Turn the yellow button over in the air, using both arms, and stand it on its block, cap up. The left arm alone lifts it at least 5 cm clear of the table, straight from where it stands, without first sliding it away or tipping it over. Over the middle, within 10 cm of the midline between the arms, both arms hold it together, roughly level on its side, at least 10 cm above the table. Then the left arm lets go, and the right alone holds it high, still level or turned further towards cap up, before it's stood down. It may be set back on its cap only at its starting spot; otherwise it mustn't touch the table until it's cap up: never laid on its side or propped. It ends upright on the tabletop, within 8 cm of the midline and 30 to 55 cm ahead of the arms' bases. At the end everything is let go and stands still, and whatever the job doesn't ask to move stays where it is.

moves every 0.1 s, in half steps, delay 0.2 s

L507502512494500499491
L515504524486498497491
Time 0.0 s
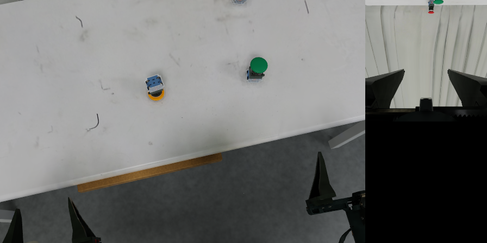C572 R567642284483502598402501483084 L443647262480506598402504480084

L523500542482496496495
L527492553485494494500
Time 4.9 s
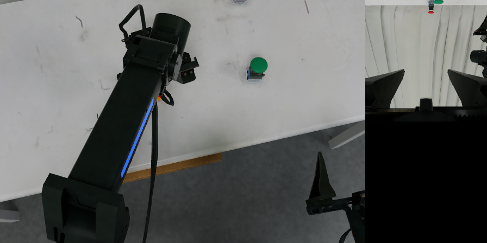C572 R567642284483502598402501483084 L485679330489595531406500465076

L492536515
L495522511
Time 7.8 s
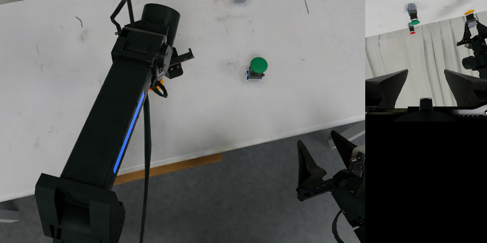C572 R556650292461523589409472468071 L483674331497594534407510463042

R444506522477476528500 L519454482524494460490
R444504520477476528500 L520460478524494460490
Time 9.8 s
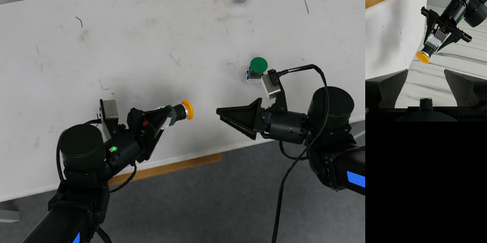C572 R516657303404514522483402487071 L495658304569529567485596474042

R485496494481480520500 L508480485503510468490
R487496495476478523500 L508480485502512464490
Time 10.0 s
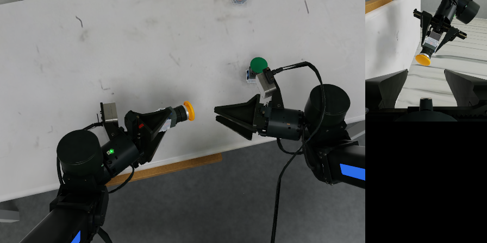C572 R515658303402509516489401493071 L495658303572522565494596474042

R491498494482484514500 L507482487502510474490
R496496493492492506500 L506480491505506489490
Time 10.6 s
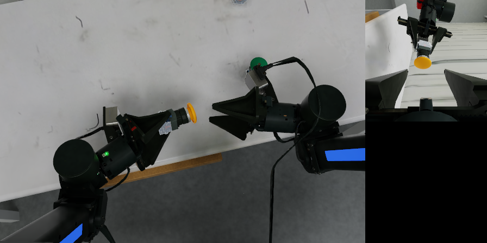C572 R513656303400500507500400502071 L496657301578511562508596473042

R499504498 L503490497
L500494498
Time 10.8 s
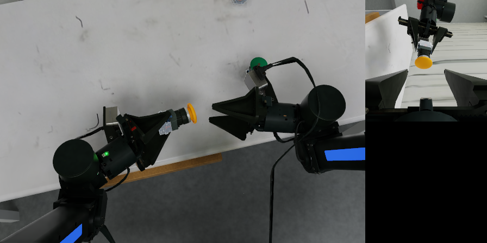C572 R513657303400500507500400503071 L496656301578510562508596474042

hold
hold
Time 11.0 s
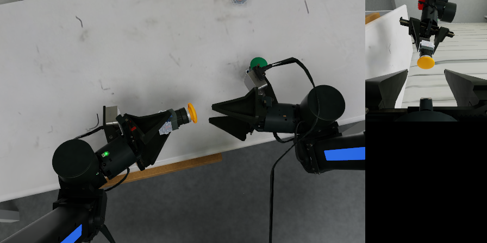C572 R513657303400500507500400503071 L496656301578510561508596474042

hold
hold
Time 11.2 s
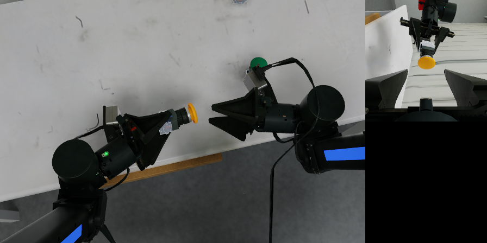C572 R513657303400500506500400503071 L496655301578510561508596475042

R481500502500492498500
R466500504500488498500
R463504502500486500500
R471506501498488500500
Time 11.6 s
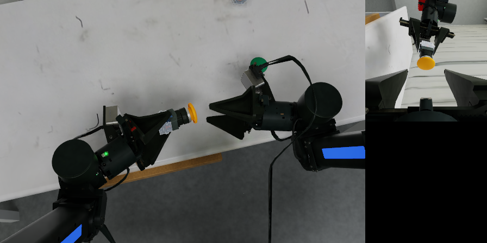C572 R509656304400500502500400502071 L496655301578510561508596475042

R477502501498490500500
R481502502500492500500
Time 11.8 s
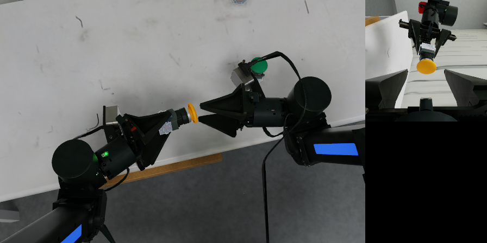C572 R506657304400500498500400502071 L496655301578510561508596475042

R487504501
R490502500499498498494
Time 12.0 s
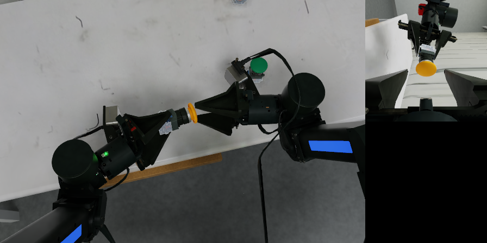C572 R504657304400500495500400502071 L496655301578510561508596475042

R488502499499500498494
R485500501
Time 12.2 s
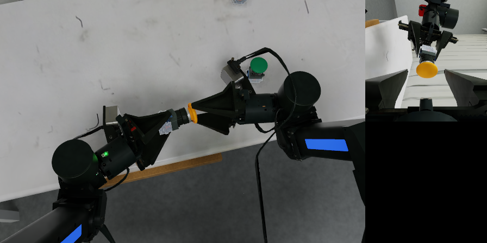C572 R503657304400500494499400502069 L496655301578510561508596475042

R485498503
R491500504502502500460
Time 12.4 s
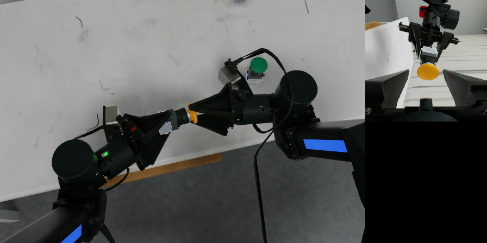C572 R502658303400501493499400503066 L496655301578510561508596475042

R497500503500502500460
R501500504500502500460
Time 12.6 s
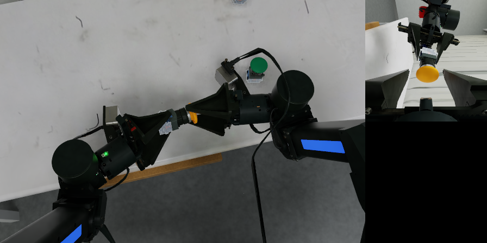C572 R501657303400501493499400503051 L496655301578510561508596475042

R501502504500502500461
R501502504500502500461
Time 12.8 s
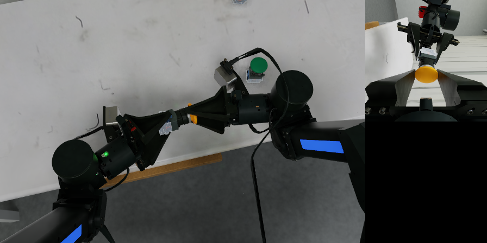C572 R501657303400501492499400502040 L496656301578510561508596474042

R501500504500502500461
R501500504
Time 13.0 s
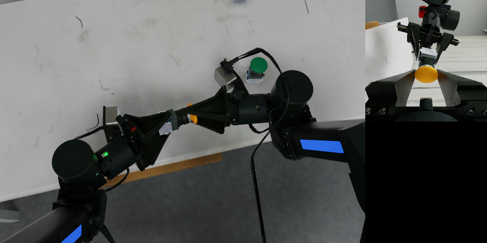C572 R501657303400501492499400502040 L496656301578510561508596474042

R501502504
R501502504
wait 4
L502500500502500500516
L502500500502500500516
L500500500500500500513
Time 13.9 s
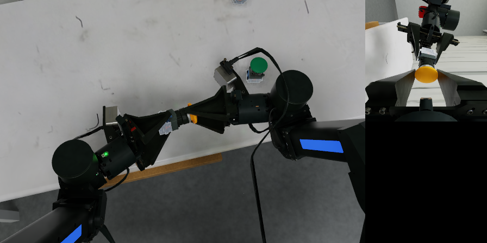C572 R501657303400501492499400502040 L496656301578510562508596475044

R498496491 L500508500
R498496489 L500508500
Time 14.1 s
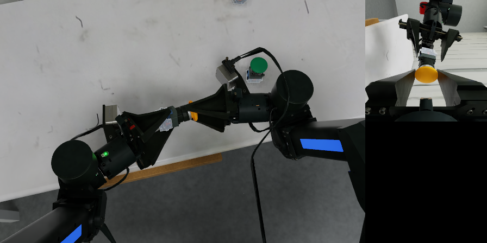C572 R501658305400501496499400503040 L496654301579508561508597477056

R498496491 L500506500
R497496493
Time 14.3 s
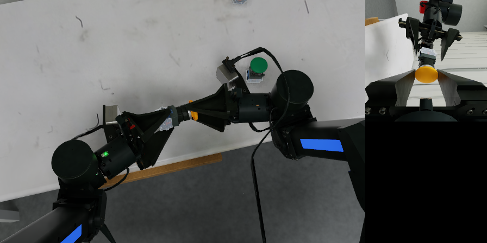C572 R501658305400501495499400503040 L496655301579509561508597475056

R497496497507502496490 L480500487500496500515
R498498501512508493490 L461496472500494500515
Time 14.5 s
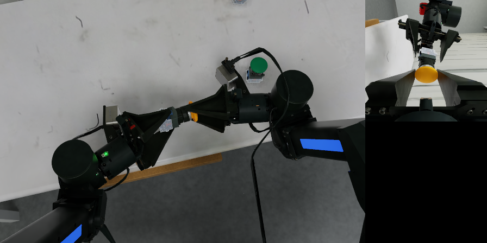C572 R501658304400501494499400503040 L496655301579509561508597475056

R498504510518514486490 L442492466502490500508
R499510514519516480490 L436492465502488500500
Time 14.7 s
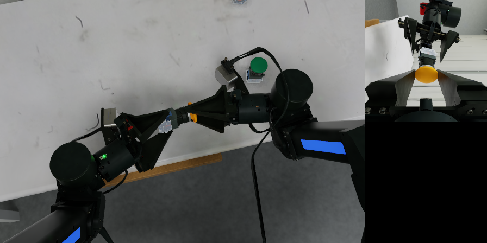C572 R501657304400503495497400499040 L492655298577510563509596474070

R497510512516514483490 L449494472502490500500
R497514512517512481490 L448494476502490500500
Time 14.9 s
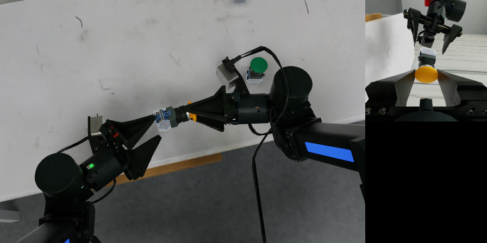C572 R501657305400509501491401493040 L486654295574509567510596475071

R496512518521514478490 L438494475502488500500
R498508516517510481490 L451496482502490500500
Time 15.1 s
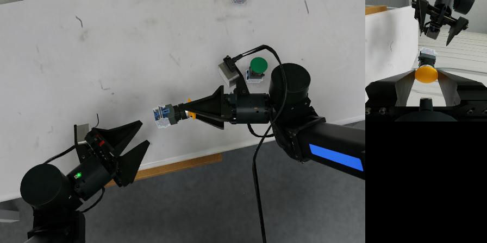C572 R500658306401514505485402488040 L481654293572509569511596476071

R496514518518510477490 L458498486501490502500
R495520521521512472490 L452498485501488502500
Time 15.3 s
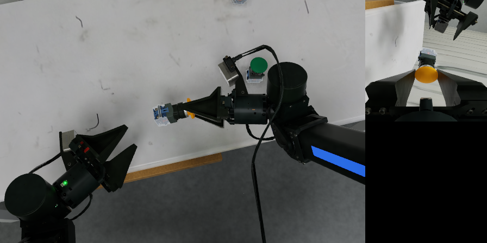C572 R500659307403520510478404483040 L475653291568509573513596477071

R495524523522514466490 L453500489500488500500
R496528524523514464490 L465500492500492500500
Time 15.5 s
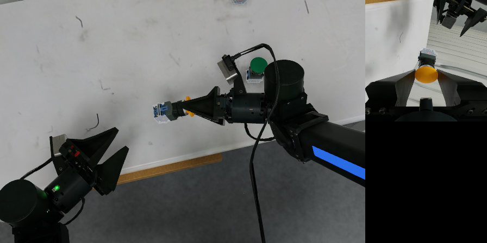C572 R499660309405528514470407478040 L471653290565509576513597478071

R499532522519510461490 L483500494
R500534518517510461490 L495500497
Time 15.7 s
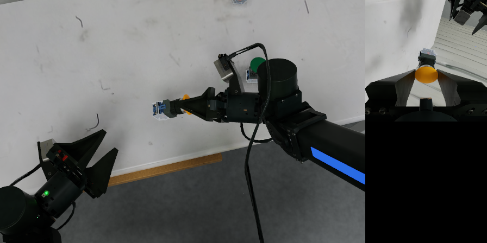C572 R499663311409537520458413473040 L467653290562509578514596478071

R503534515515508460490
R501534515513506460490
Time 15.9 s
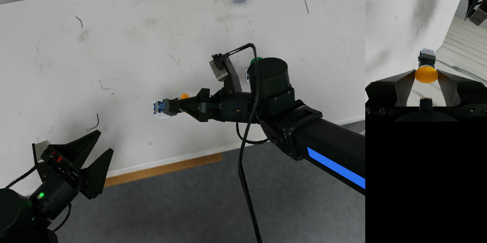C572 R499666312415547525447421470040 L466652290562509578514596478071

R503534513510506457490
R504538511508506457490
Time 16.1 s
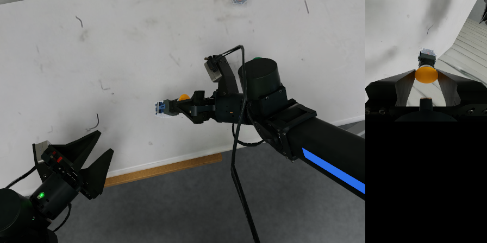C572 R498669313422556528437430467040 L466652290562509578514596478071

R506542508504504456490
R506542508502504455490
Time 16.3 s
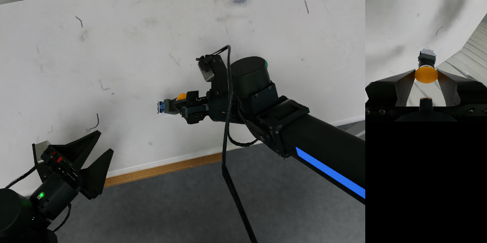C572 R498672314431566531428440466040 L466652289562509578514597478071

R509538506500504457490
R509538504498504456490
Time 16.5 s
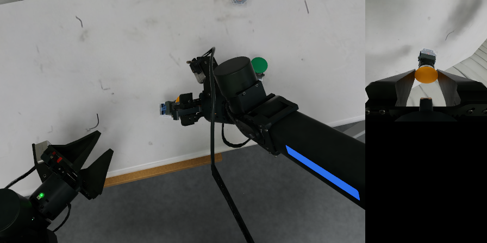C572 R498675315441574532420451466040 L466652289562509578514597478071

R510538502494502455490
R510536500494502455490
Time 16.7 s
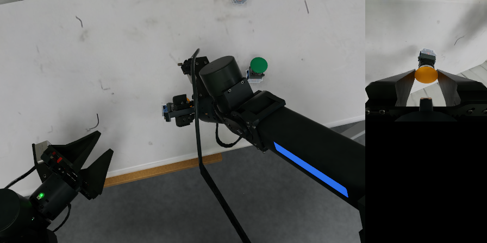C572 R498678315451581532414462466040 L466652289562509578514597478071

R511526498495502470490
R513522499494502472490
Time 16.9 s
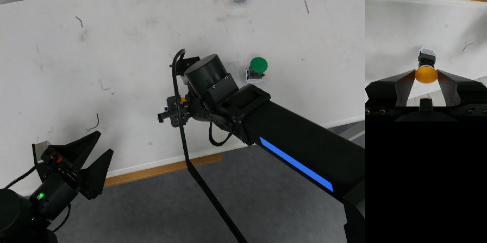C572 R498681315462588530410473466040 L466652289562509578514597478071

R512520503495504470490
R510520500496502472490
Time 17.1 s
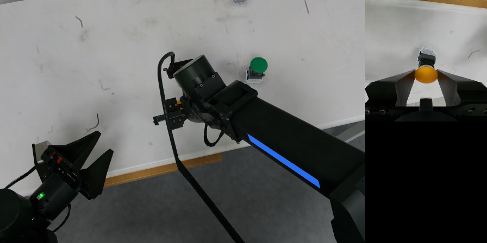C572 R498683315469591528408479466040 L466653289562509578514597478071

R511522496493502470490
R511520498494502466490
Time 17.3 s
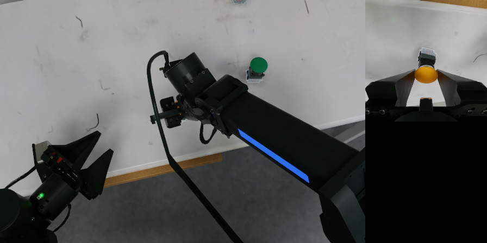C572 R498685315477593527407487466040 L466653289562509578514597478071

R513516497495502470490
R514516495496504483490
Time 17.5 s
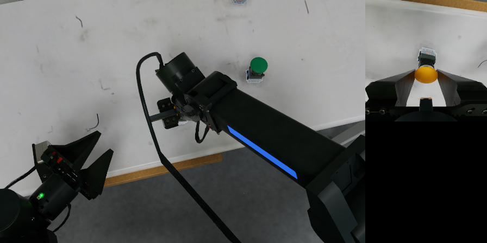C572 R498686316486596526406495466040 L466653289562509578514597478071

R513514499498504491490
R510510502499504494490
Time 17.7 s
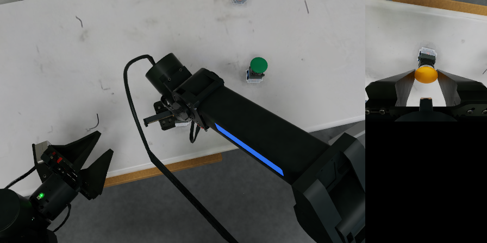C572 R499687314491597524406500465040 L466653289562509578514597478071

R507506504
R507504504
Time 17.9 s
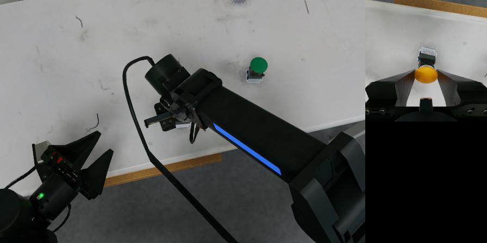C572 R499688314492597524406501465040 L466653289562509578514597478071

R508502502
R508504502
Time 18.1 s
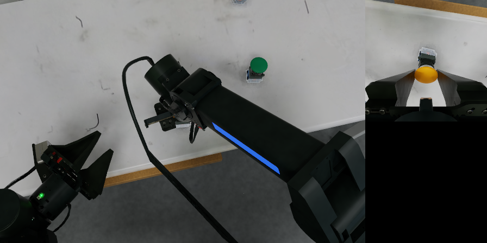C572 R499688315492597524406501465040 L466653289562509578514597478071

R508504502
R506502501
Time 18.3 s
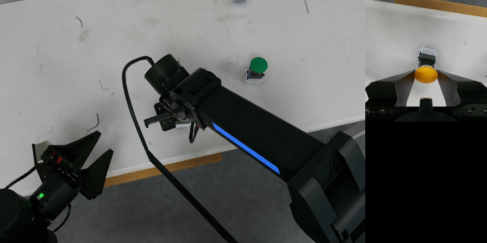C572 R499688315493597524406502466040 L466653289562509578514597478071

hold
hold
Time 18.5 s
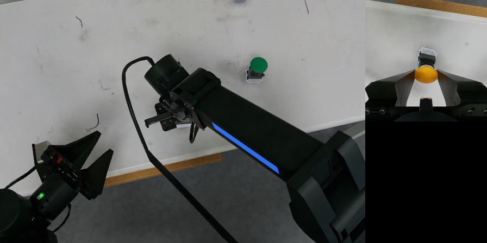C572 R500688315494597524406502466040 L466653289562509578514597478071

hold
hold
